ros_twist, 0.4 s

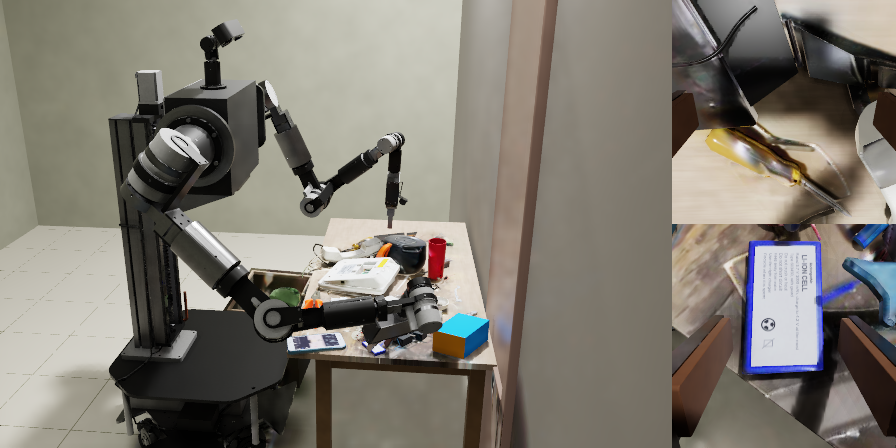R 473 -249 24, -32 47 -82, 82 57 1, 46. L 477 464 112, -4 -2 -100, 0 -100 2, 74. Camera 529 -1771 913, -10 93 -34, 99 11 0

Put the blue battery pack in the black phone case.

right_twist: {linear: {x: -0.005, y: 0.006, z: -0.011}, angular: {x: 0.00, y: 0.00, z: 0.02}}
right_gripper: {position: 0.042}
left_twist: {linear: {x: 0.000, y: 0.000, z: 0.000}, angular: {x: 0.00, y: 0.00, z: 0.00}}
left_gripper: {position: 0.074}
